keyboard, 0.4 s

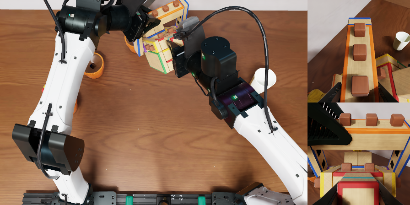R 56 578 378, -47 35 81, 86 1 50, 32. L -2 558 436, 75 52 40, 50 -5 -87, 31. Camera 901, 0 94 34, 100 0 0

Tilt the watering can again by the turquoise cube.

R> d6 f17 s11 x1 L> d2 r1 s4 x31
